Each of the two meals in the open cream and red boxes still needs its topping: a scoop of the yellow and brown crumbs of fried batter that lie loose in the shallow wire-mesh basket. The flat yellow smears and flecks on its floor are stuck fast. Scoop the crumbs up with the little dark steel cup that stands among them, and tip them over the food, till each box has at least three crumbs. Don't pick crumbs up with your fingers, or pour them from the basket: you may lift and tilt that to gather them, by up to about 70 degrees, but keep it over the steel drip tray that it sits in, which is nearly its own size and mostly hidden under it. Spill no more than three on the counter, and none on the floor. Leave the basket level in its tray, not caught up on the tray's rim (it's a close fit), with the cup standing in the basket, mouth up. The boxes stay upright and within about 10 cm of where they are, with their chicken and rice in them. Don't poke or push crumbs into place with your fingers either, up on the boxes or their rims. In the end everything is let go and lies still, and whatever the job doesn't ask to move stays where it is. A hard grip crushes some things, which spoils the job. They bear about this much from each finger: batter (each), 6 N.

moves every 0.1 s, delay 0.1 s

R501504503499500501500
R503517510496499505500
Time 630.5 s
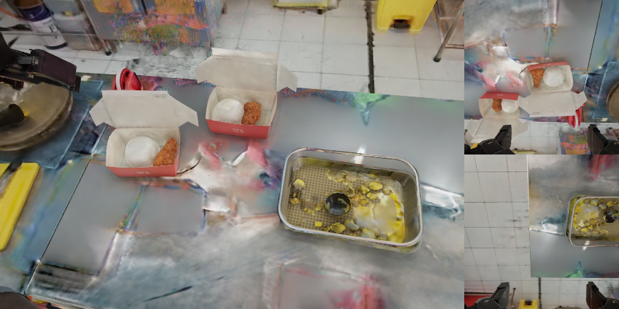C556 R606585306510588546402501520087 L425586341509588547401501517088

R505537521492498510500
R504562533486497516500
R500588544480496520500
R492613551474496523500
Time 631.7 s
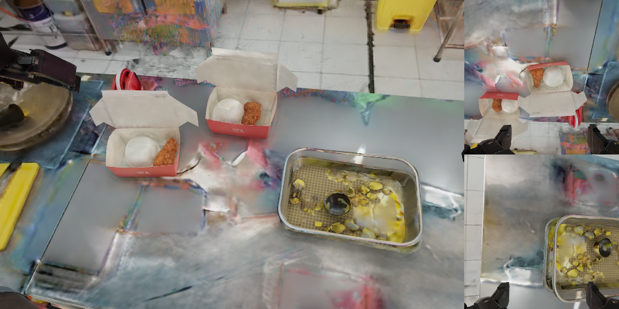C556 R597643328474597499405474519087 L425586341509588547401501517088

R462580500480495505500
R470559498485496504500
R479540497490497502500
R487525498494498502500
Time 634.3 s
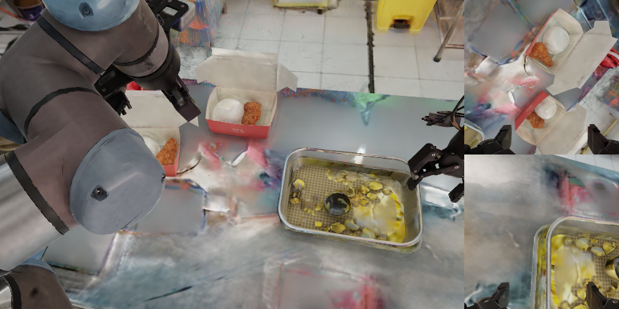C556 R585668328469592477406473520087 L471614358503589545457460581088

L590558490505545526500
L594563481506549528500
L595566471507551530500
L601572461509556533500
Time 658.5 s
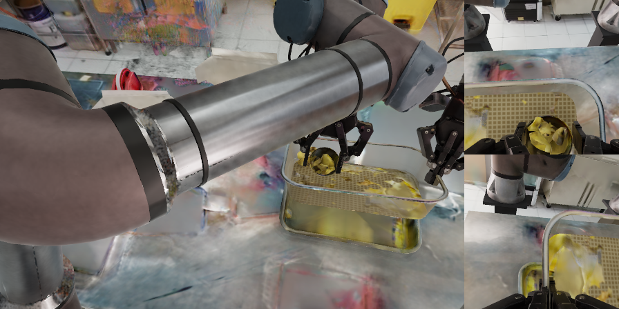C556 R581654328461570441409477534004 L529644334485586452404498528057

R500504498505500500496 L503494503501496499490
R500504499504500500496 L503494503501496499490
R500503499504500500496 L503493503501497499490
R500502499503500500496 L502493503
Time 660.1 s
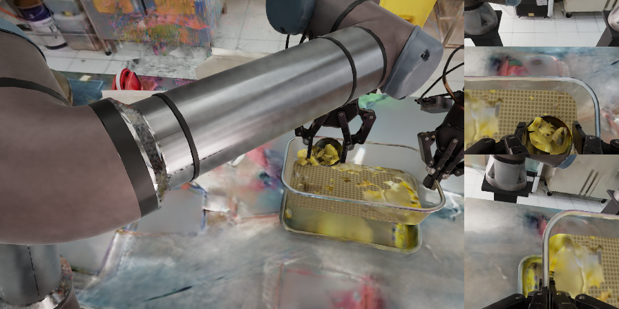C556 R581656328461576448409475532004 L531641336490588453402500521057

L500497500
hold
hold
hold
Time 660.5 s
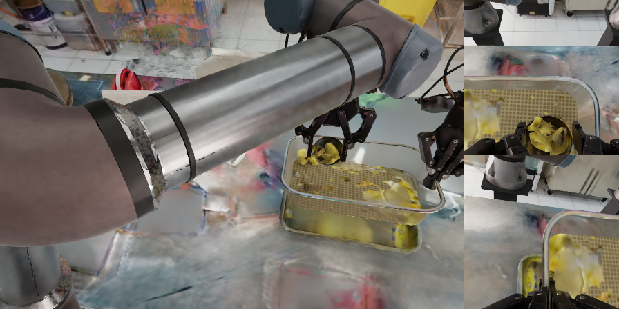C556 R581656328461576448409474531004 L531640336491588454402500520057

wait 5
L491502508
L464507530500498500490
L423515557501495500490
L374523582502492500490
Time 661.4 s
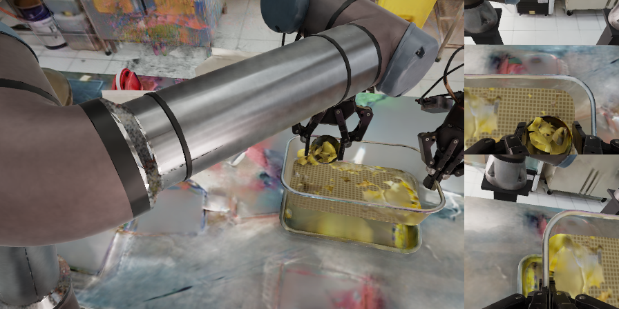C556 R581656328461576448409474531004 L526641340491589454402500520057

L388520571502493499490
L414515552502495499490
L388518553502493499490
L351523554502492500490
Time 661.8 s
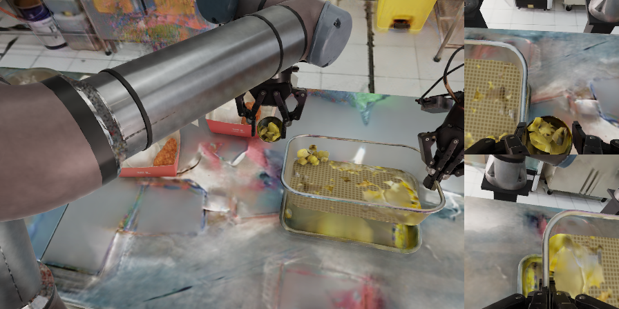C556 R581656328461576448409474531004 L500645356494589455401500514057

L369520545501493500490
L398515532501494500490
L381517525500494500490
L364519518500493500490
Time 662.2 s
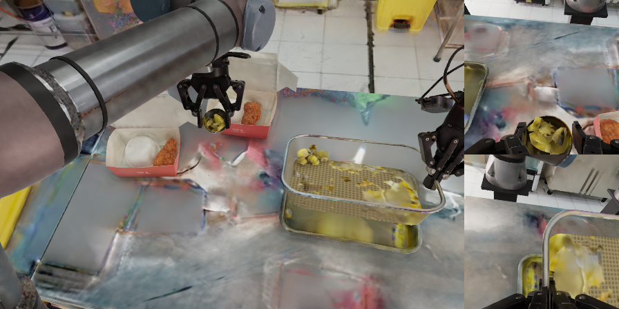C556 R581656328461576448409474531004 L471650367497590456400500508057

L384516513500494500490
L381516505500494500490
L405513500500495500490
L432509498500496500490
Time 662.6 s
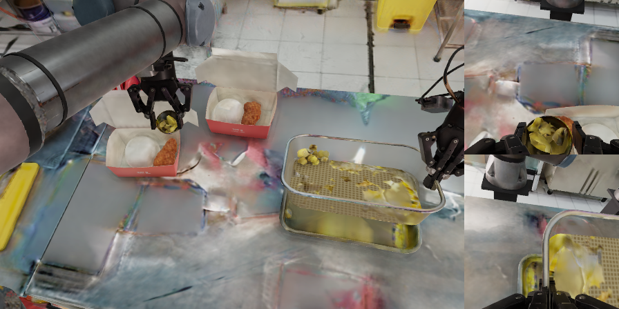C556 R581656328461576448409474531004 L444654369499590456400500504057

L457506498
L476503498
L488502499
L494501500
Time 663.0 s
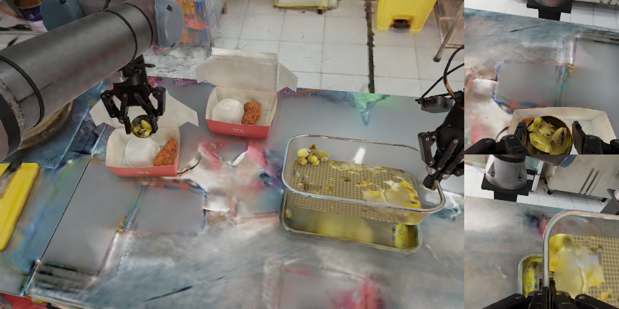C556 R581656328461576448409474531004 L431655369500590456400500501057

L497500500
hold
hold
L502500500
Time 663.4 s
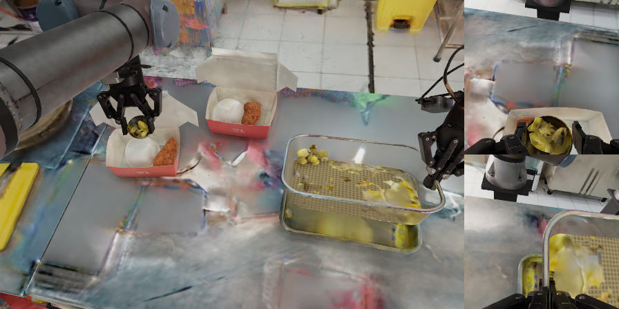C556 R581656328461576448409475531004 L430655369500590456400500501057

L502500500
L502500500
L502500500
L502500500
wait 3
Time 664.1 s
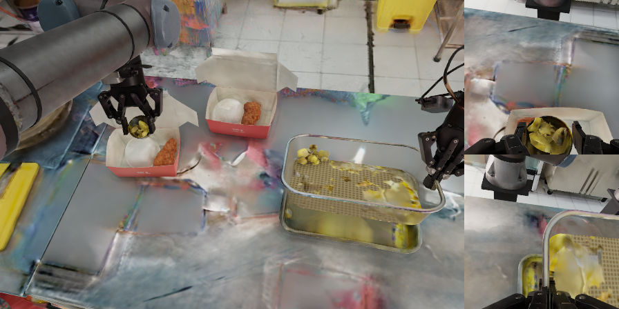C556 R581656328461576448409475531004 L431655369500590456400500501057

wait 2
L500501501503500500490
L500502502506500500490
L500504505513500500490
L499506507519501500490
L499507509523500500490
L499508509524500500490
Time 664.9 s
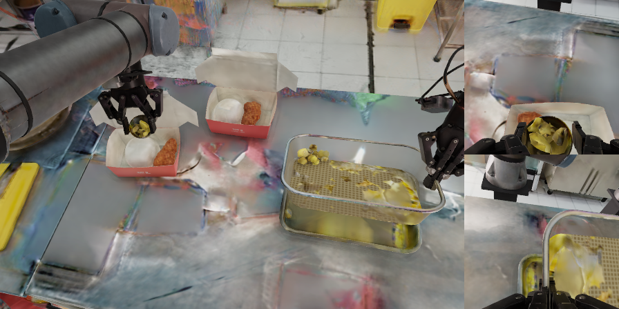C556 R581656328461576448409475531004 L431657370500594467400500501057

L500508509523500500490
L500506506517500500490
L500505505516500500490
L500505505515500499490
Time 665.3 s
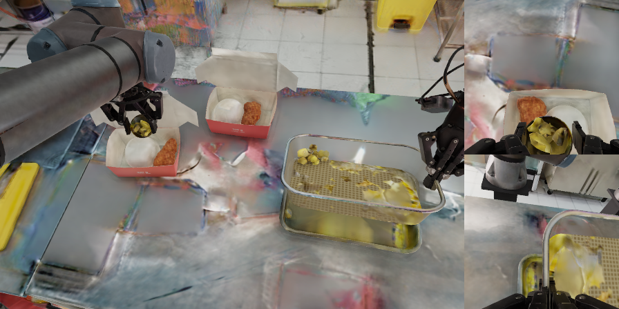C556 R581656328461576448409474531004 L431658372500599484400500501057

L500505505515500499490
L500505505514500499490
L499505504512500500490
L499504504511500500490
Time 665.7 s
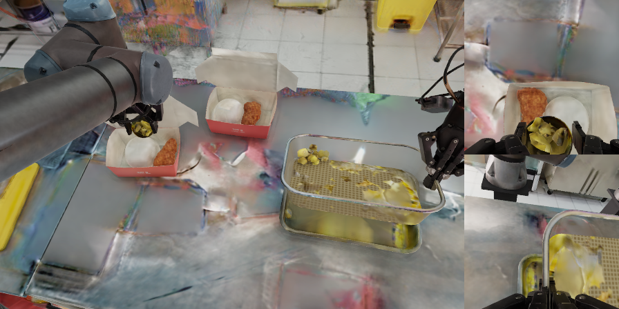C556 R581656328461576448409474531004 L431659373500600496400500501057

L499504503511500500490
L499504503511500500490
L500504503510500500490
L500504503510500500490
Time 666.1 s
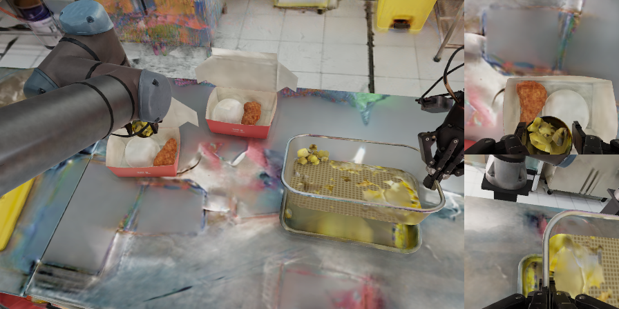C556 R581656328461576448409474531004 L431660374500600505400500501056

L500503502508500500490
L500503502509500500490
L499503502510500500490
L499503502511500500490
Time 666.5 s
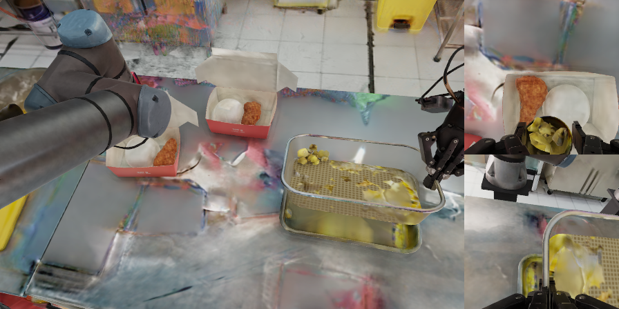C556 R581656328461576448409474531004 L431661375500599511400500501056

L499503502509500500490
L499503501510500500490
L500503501512500500490
L500503501514500500490
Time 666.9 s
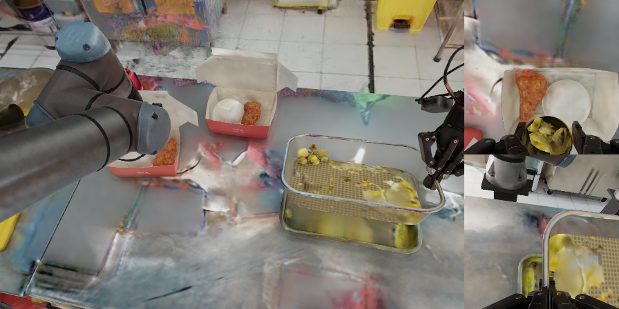C556 R581656328461576448409474531004 L431662375500598520400500501056

L500503500515500500490
L500502500514500500490
L499501500511500500490
L499501500508500500490
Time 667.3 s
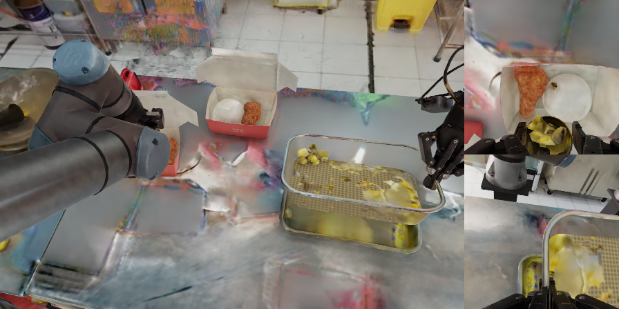C556 R581656328461576448409474531004 L431662376500595532400500501056

L499501499505500500490
hold
hold
hold
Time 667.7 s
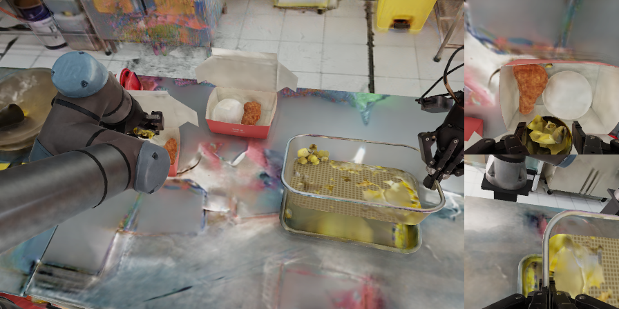C556 R581656328461576448409474531004 L431663376500594535400500501056

hold
hold
hold
hold
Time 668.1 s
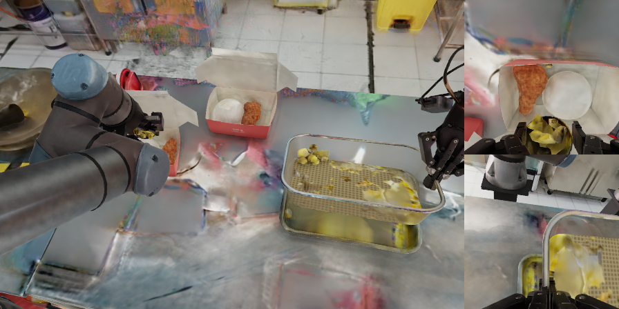C556 R581656328461576448409474531004 L431663375500593536400500501056

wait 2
L500500501502500500490
L500500501505500500490
L500500501508500500490
L500501500510500499490
L500501500511500499490
L500501500509500499490
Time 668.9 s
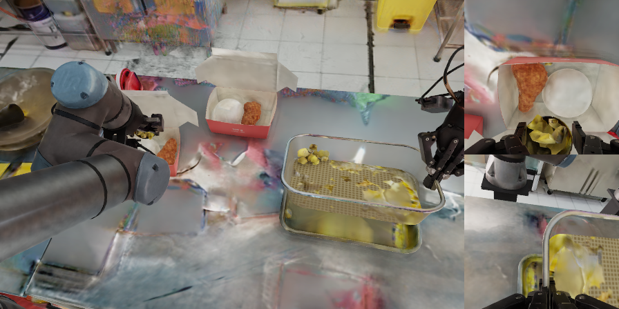C556 R581656328461576448409474531004 L431663376500591542400500501056

L500501500508500500490
L500501499505500500490
L500501499503500500490
hold
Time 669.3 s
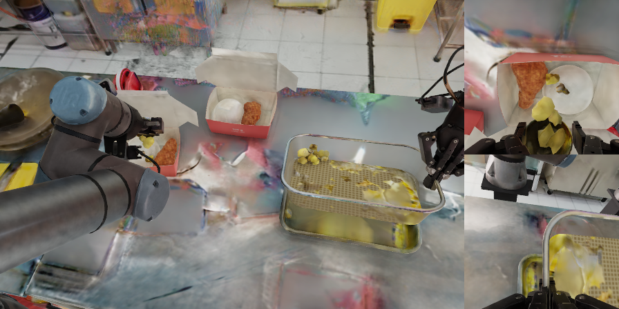C556 R581656328461576448409474531004 L431663376501588548400500501056

hold
hold
hold
hold
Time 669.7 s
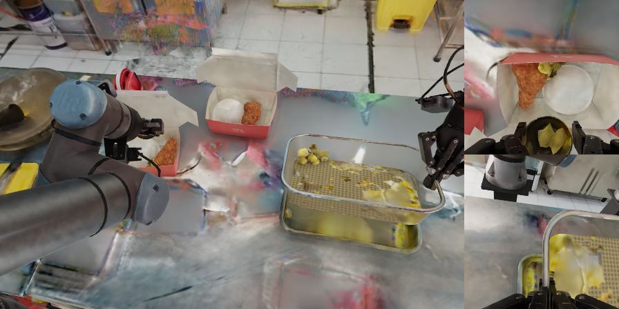C556 R581656328461576448409474531004 L431663375501588548400500501056

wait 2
R500501500502500498496 L500499500498500500490
R500501499504500497496 L500497500497500500490
R500502499509500494496 L500493499493500500490
R500502498513499492496 L499489498490500500490
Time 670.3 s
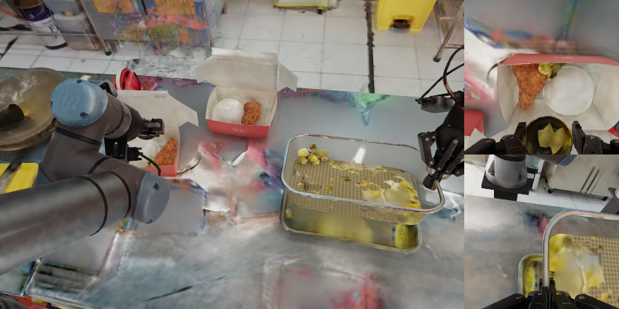C556 R581656328462578450408475531004 L431663375501589546400500501056

R500503497519499489496 L499485496487500500490
R499505496523498487496 L499482495485500500490
R499504494526498487496 L499480494485500501490
R499503493527498487496 L499479493486500501490
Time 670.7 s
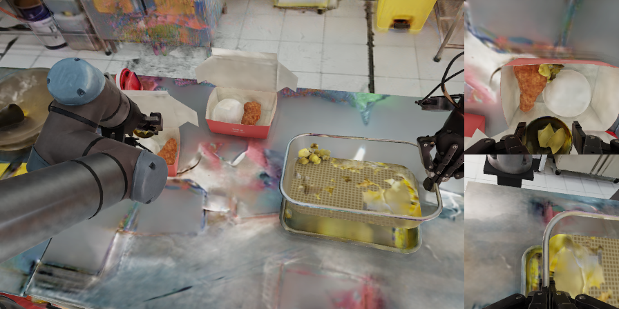C556 R581657327470588463406479526004 L431660374501593536400500501056

R499499492527498488496 L499479493487500501490
R499495491527499489496 L500479492488500500490
R499490491527499490496 L500480493489500500490
R499486491527499490496 L500480493489500500490
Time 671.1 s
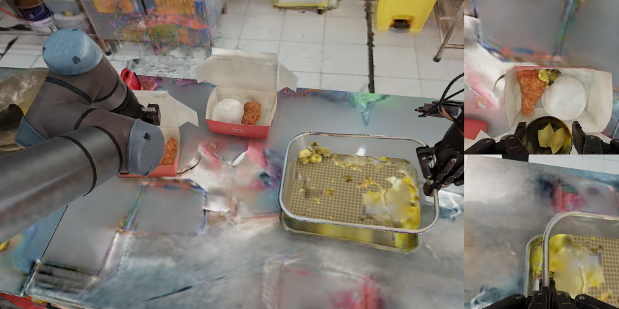C556 R580657325480597484404483520004 L431655373500597525400500501056

R498484490528499491496 L499484494491500500490
R498483490529498491496 L499486496493500500490
R498483490529498491496 L499491497496500500490
R498483490530498491496 L499494499
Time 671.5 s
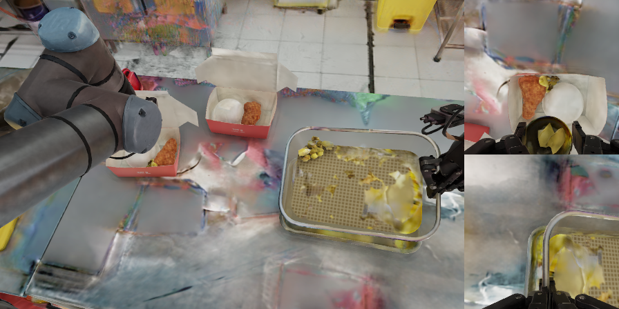C556 R580653323487599507402486516004 L431652371500598518400500501056

R498485490530498491496 L500496500
R498486491531498491496 L500498500
R498488491531498491496
R498490491531498491496
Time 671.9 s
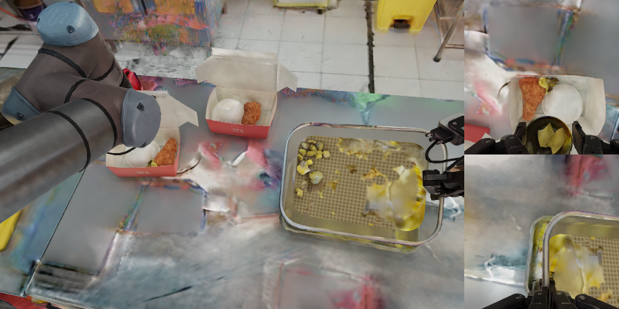C556 R580649321493596529401490511004 L431651371500599517400500501056

R498492492527499492496
R499493493523499493496
R499494497512500495496
R499495500502501496496
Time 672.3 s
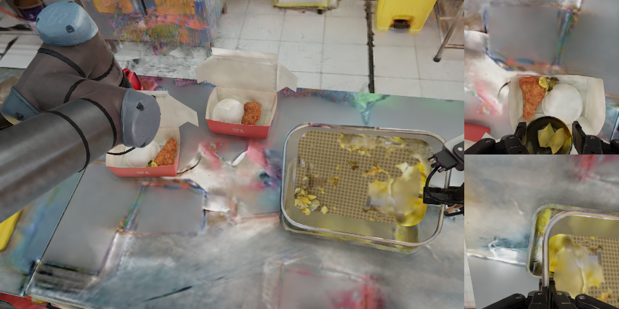C556 R579647319499586552400494508004 L431651371500598518400500501056

R498495504492502498496
R498495506485503499496
R499494508483503500496
R499494508481503500496
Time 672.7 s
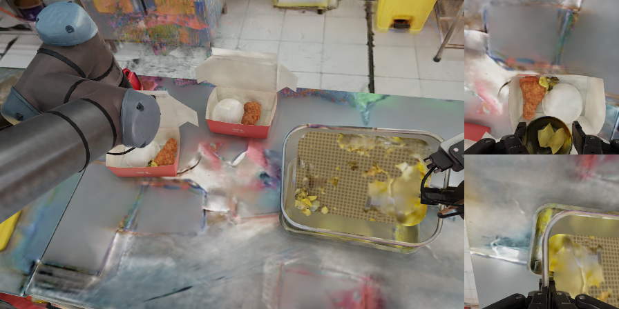C556 R579646319501588547401496510004 L431651371500598518400500501056

R499494508482503500496
R499494508482503500496
R500495507484503500496
R500495507485503500496
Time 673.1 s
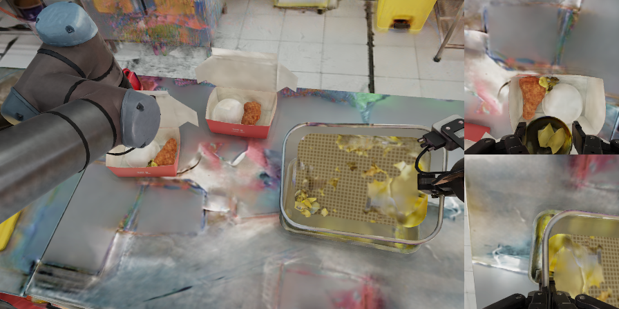C556 R578645321502595532401498513004 L431651371500598518400500501056

R500495506487503500496
R500495506488503500496
R500496506489502500496
R500496505489502500496
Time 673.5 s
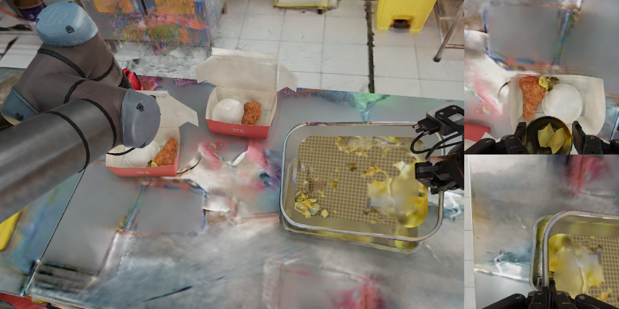C556 R578645322503598521401500515004 L431651371500598518400500501056

R500496505490502501496
R500497504492501500496
R500497504493501500496
R500497504493501500496
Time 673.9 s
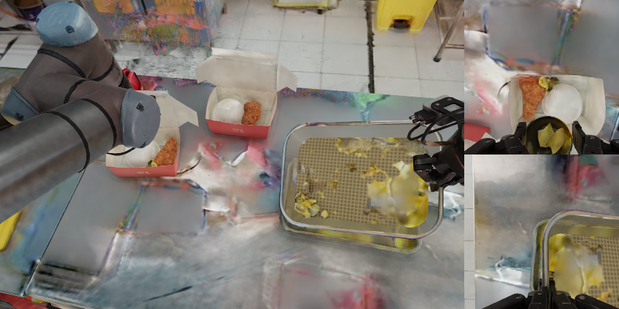C556 R578644323503599513401501517004 L431651371500598518400500501056

R500497504493501500496
R500497504493502500496
R500497504492502501496
R500497505492502501496
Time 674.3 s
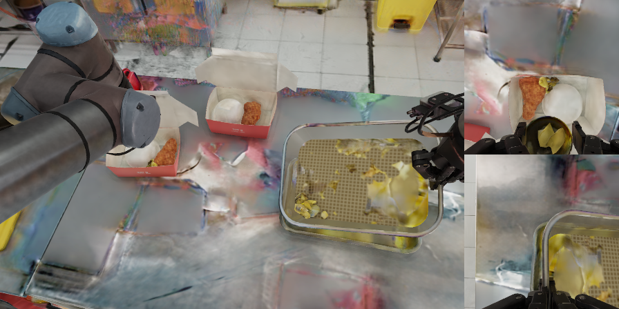C556 R578644323503600508402502517004 L431651371500598518400500501056

R500497504494501500496
R500497504494501500496
R500497504494501500496
R500497504494501500496
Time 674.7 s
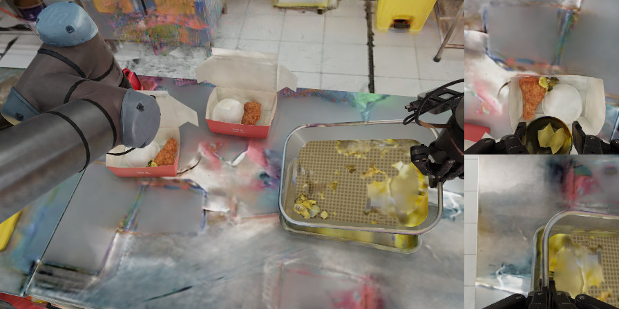C556 R577643324503600501402503518004 L431651371500598518400500501056

R500498503496501500496
R501498503
R501499502
R501499502
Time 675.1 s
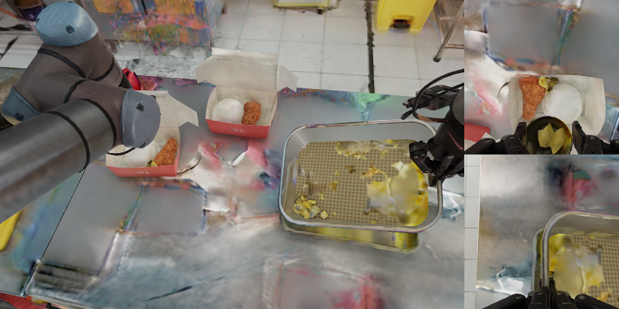C556 R577643324503600498402503519004 L431651371500598518400500501056

hold
hold
hold
hold
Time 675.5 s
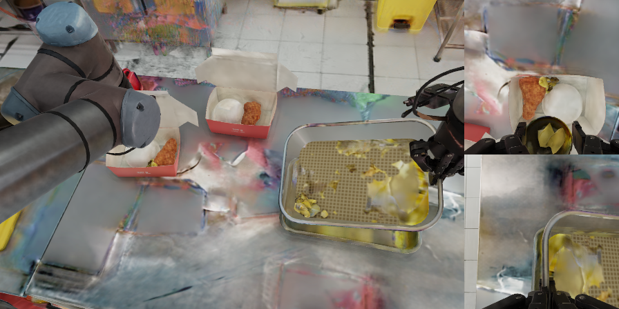C556 R578643325503600498402503519004 L431651371500598518400500501056

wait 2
L504500501
L517500501501502501490
L538501502503504502490
L563501501505506503490
L588502497507508504490
L610502490510510504490
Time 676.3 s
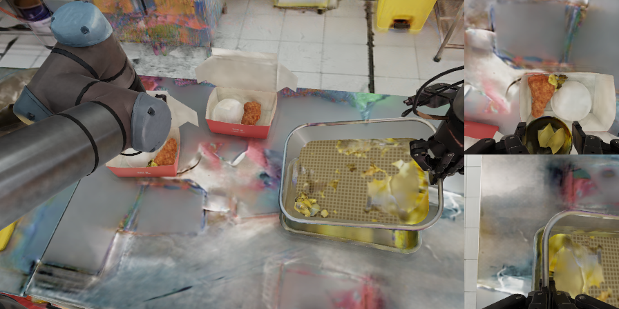C556 R578643325503600498402503519004 L441651372499598520400498505056

L627501481512511504490
L602501482510509503490
L610500473511510501490
L616498464512511500490
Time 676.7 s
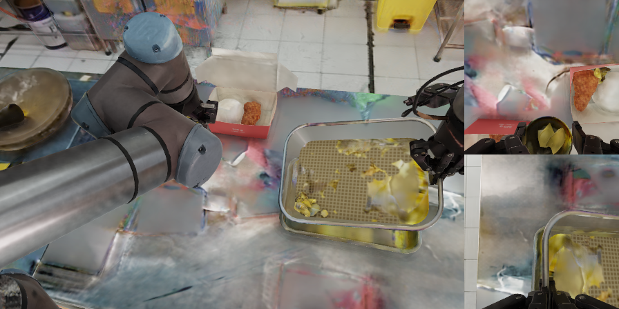C556 R578643325503600498402503519004 L468651369498596529401494513056

L626497452513512498490
L600497459511509498490
L599497451511509497490
L594496446510509496490
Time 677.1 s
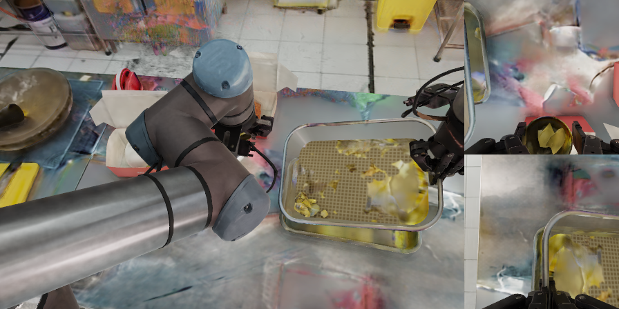C556 R578643325503600498402503519004 L495650359502592538402494521056

L590496443510509495490
L580496445509509495490
L561497455507507495490
L540498469504505497490
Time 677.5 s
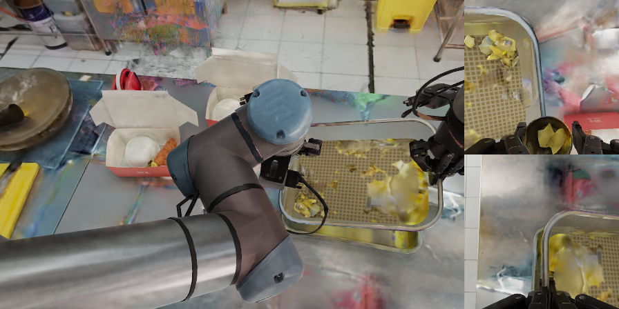C556 R578643325503600498402503519004 L516649347509589545404496527056

L523499481502503498490
L511500490
L505501495
L502501497
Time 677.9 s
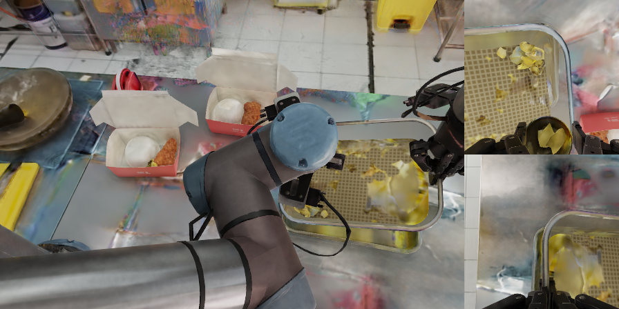C556 R578643325503600498402503519004 L522648342512588547405497530056

hold
hold
hold
hold
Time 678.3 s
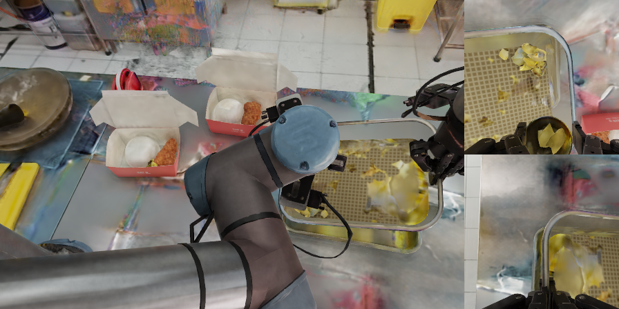C556 R578643325503600498402503519004 L522649342512588547405497530056

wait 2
L500501501
R501501500499500501496 L501503501
R501503500499500502496 L502507501501499501490
R502505500498500504496 L504511501
R502506501498500505496 L505515501502498502490
R503506502497500506496 L506519501502498502490
R503506502497500506496 L505521501502498503490
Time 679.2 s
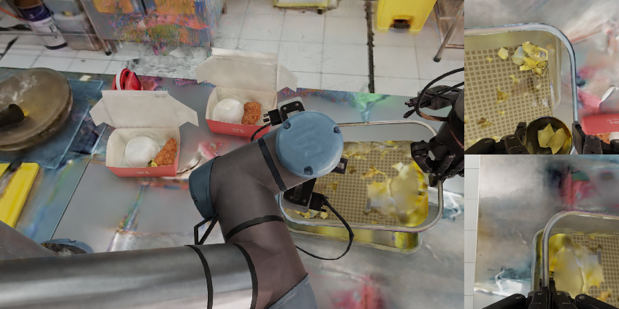C556 R578644324500600496402500519004 L523652342510587548404495529056

R503506502496500506496 L504522500502498503490
R503506502496500506496 L504523499502498503490
R503507502496500506496 L503523498503498503490
R503508502495500507496 L502522496503498504490
